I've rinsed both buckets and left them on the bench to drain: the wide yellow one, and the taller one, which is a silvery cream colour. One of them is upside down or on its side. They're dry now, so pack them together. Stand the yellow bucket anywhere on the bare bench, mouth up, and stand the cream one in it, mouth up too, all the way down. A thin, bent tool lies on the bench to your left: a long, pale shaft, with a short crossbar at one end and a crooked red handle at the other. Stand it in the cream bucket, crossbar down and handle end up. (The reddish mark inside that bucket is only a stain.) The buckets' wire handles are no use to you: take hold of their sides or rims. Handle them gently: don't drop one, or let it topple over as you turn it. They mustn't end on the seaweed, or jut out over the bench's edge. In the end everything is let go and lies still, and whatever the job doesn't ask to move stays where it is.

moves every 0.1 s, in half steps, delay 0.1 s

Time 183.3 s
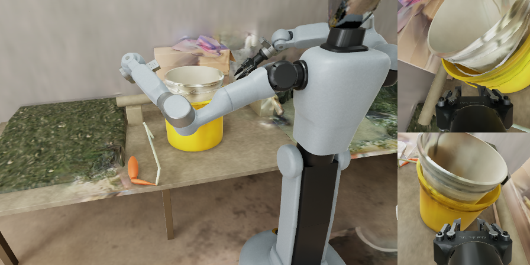C532 R551627604428569510480465591036e689560568 L446633561516566573549559436037e486606438

R522494501 L511512473500488498500e518512463
R522494501 L511514473500490498500
R516496499 L507512482500492498500
R512498499 L507510484500492498509
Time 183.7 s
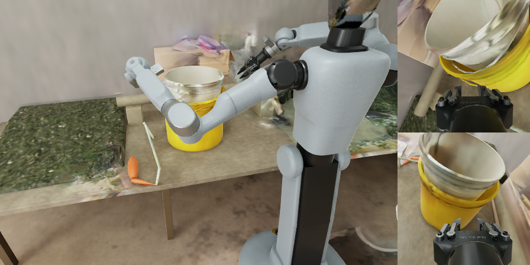C532 R555626605428569510480465591036e693559567 L448636556512566574555558440037e490610432

R510498498 L507512478500490498509e515504471
R512498499 L509516474498490498507e518502465
R512498499 L509514474498490498500
R512498499 L509514474500488498500
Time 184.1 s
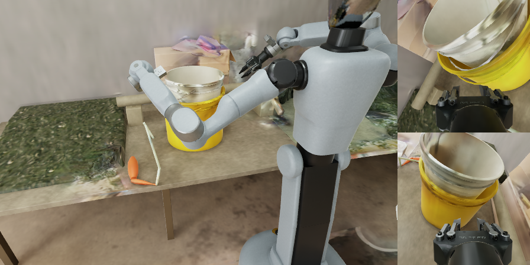C532 R557625605428569510480465591036e695558567 L449638552508566574560557443045e493612426

R512498499 L509516474500488496500
R508498500 L507512480500492498500e515498473
R504500498 L505510480498492498506e513494471
L507512476498490498506
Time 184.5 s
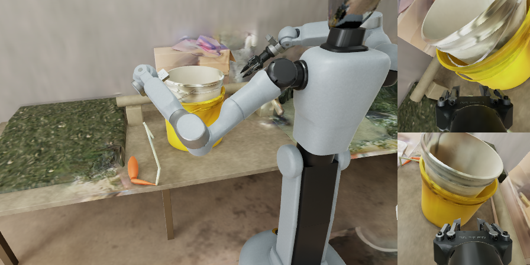C532 R559625606428569510480465591036e696558566 L450641548503566575565555448046e497615421

L509514474500488498505
Re498488498 L509514474500488498500
Re498488498 L509514474498488498500
L509514474498488498500e523502473
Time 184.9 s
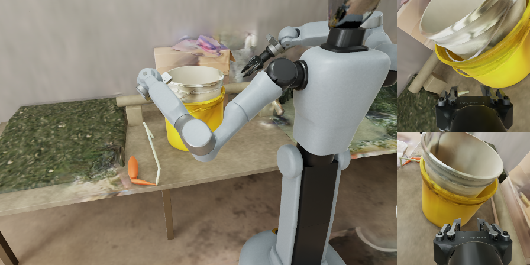C532 R560625606428569510480465591036e696557566 L452643543498567574570554454052e502617417

L507510480500492498500e519498475
L507510478500492498500
L507512476500490496500
L509516472498488496500
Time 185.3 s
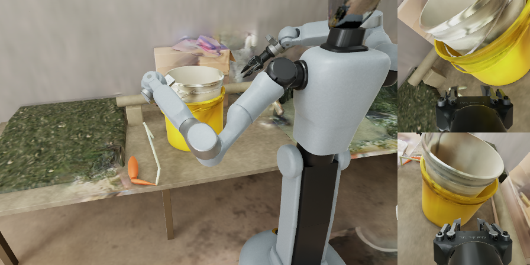C532 R559625605428569510479465591036e696557566 L453645538494567574574552458052e506618412

L507514474498488498500
L507512474498490498500
L507514474500488498500
L505512476500490498500
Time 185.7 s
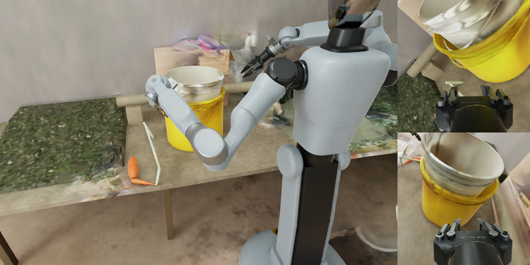C532 R559625605428569510479465591036e696557566 L454648533490568573579551464052e511620408

L509512476498492498500
L505512476498490498500
L507514474498488496500
L507514472500488496500
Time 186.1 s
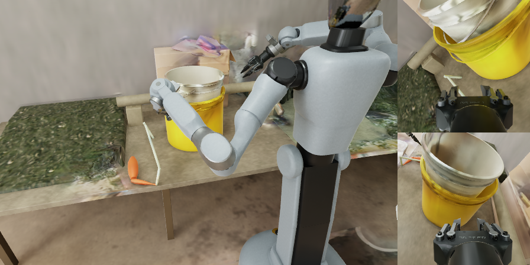C532 R559625605428569510479465591036e696557566 L456651528486568572582549470052e516622405

L507514472500488498500
L505516472498488498500
L505510478498492498500
L503510476498490498500
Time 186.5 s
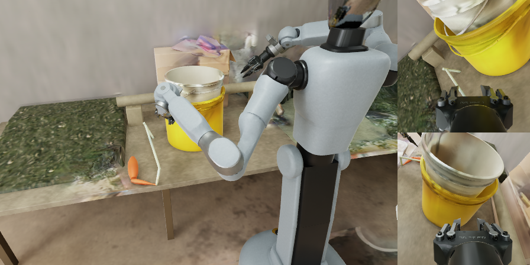C532 R559625605428569510479465591036e696557566 L457653523482569570585547476052e522624402

L503514472498488498500
L503516472500490498500
L503514472500490498500
L501514472498488496500e523496483
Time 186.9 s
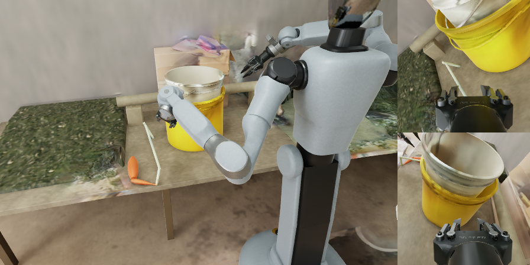C532 R559625605428569510479465591036e696557566 L458656518478570568587545482052e527625399

L503514474498488496500e521494483
L503514476498490498500
L503514474498490498500
L503514474498490498500
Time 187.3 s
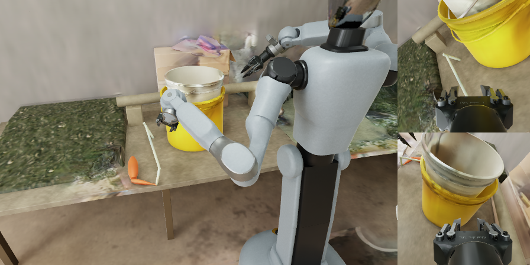C532 R559625605428569510479465591036e696556566 L458658513474571566589543489052e531625397

Re498490498 L501516472498490496500
Re498490498 L501516472498488496500
L501514470498488498500
L503514472498490498500
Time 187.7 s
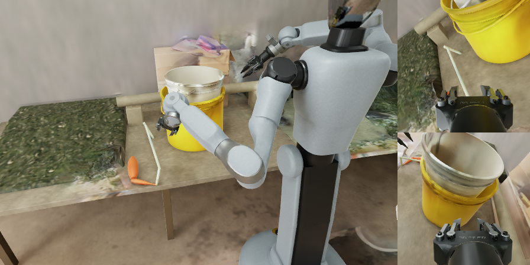C532 R559625605428569510479465591036e696555566 L458661508471572563591541495052e535626395

L501514474498490496500
L499514472500488496500
L499514470500488498500
L501516470498488498500
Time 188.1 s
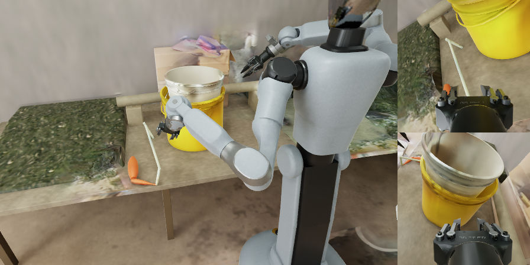C532 R559625605428569510479465591036e696555566 L458664503468573560592539502052e540627394

L501514474498490498500
L503516472498490496500
L501516470498488496500
L501514472498490498500
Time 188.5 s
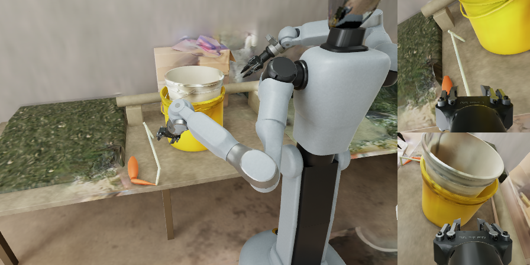C532 R559625605428569510479465591036e696555566 L459667498465574557592537508052e545627393

L501516474498490498500
L499518474496488496500e514494491
L501518474498486496500e514494493
L503516476498488496500
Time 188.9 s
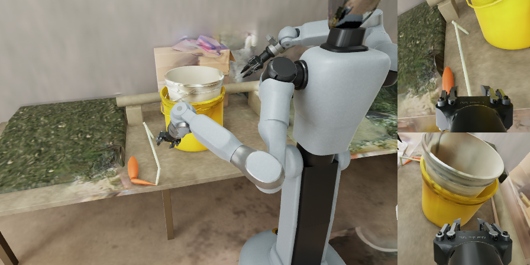C532 R559625605428569510479465591036e696555566 L458670493461576553592536515052e549627392

L503516478498490496500
L501514480498490496500
L501516480498490496500
L501510486496492496500e447354436
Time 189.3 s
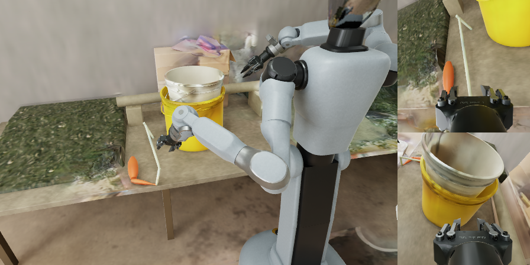C532 R559625605428569510479465591036e696555566 L458672489460576551591535521052e550624390

L498512492494494496500e437362445
L497522488492496498500e459420476
L500522492
L496516494498496498500
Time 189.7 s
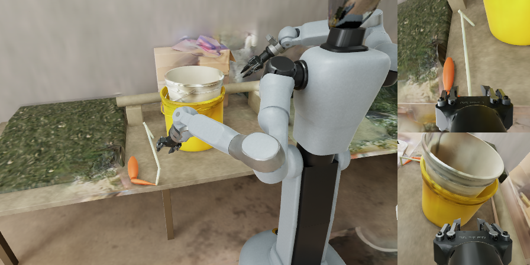C532 R559625605428569510479465591036e696555566 L458674488459577548591534524052e543607383

L494514496
L496514496
L496512496498496498500e482474497
L494510498e476464495
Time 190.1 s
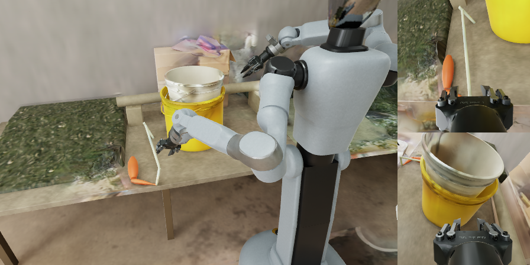C532 R559625605428569510479465591036e696555566 L457677488458578547591533526052e542606383

L496512496
L496514494
L496510496500496500500
L496510496e478462497
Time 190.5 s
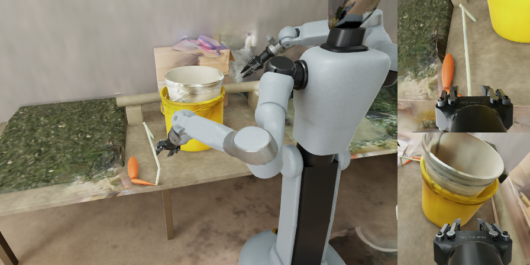C532 R559625605428569510479465591036e696555566 L456678488458578546591533527052e538601382

L498512496e470448497
L496514492496498498500
L496512494
L496510496e476468503
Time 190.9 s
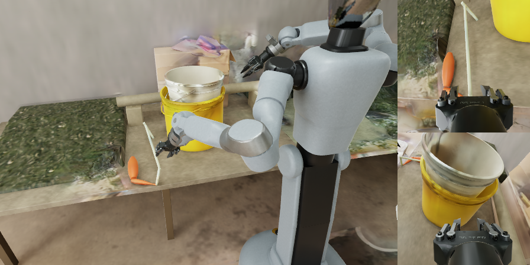C532 R559625605428569510479465591036e696555566 L456680488458579545590532528052e535596382

L498508496e480466501
L498506492
L498502496
hold
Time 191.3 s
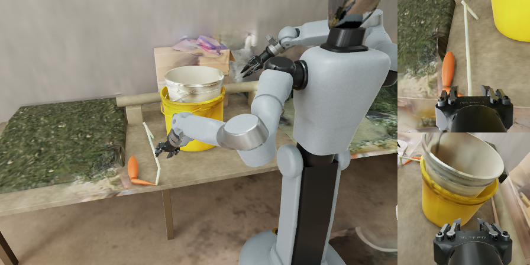C532 R559625605428569510479465591036e696555566 L455681488458579545590532529052e532592383

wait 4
L496510504
L490520510
L487524513e459480516
L485524513e453468518
L486526507496498500500
